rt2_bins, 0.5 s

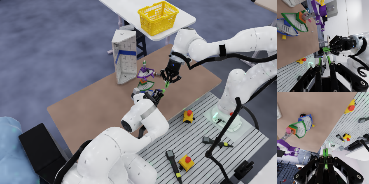R 249 -28 267, -13 40 -91, -89 -45 -7, 5. L 214 44 278, 29 -92 -26, 5 -26 96, 28. Camera -274 578 1171, 50 -38 -78, -60 -80 0

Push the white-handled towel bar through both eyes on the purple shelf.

0 128 128 128 128 128 128 255 130 119 126 128 128 128 181
